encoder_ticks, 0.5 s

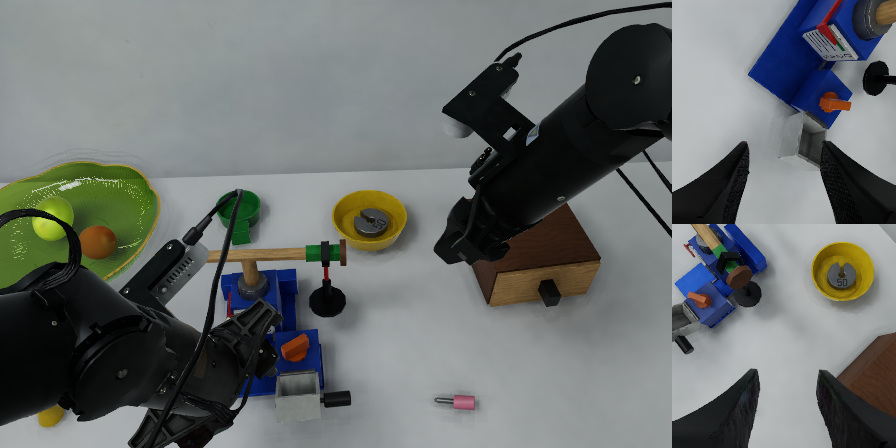R joints 22 97 -77 23 53 -41, 354 -89 163, 28 37 -89, 78 -62 -1, 41. L joints -35 81 -42 3 30 -84, 246 112 93, 34 -22 -91, 61 -69 39, 49. Camera 8 25 540, 69 0 -72, -3 -100 -3
2299,3152,1177,2307,2652,1586,41,1648,2973,1572,2084,2389,1095,49

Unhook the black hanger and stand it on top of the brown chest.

2349,3359,893,2466,2810,1227,43,1648,2973,1572,2084,2389,1095,50
